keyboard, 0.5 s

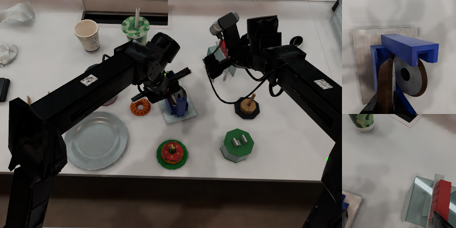R 139 582 495, -44 66 61, 82 0 58, 82. L 4 655 411, 27 93 24, 88 -34 32, 13. Camera 737, 2 88 47, 100 -2 0

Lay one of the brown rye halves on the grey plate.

R> a55 r9 s47 i6 q18 j3 L> a38 r37 s20 i8 e5 l13 x6
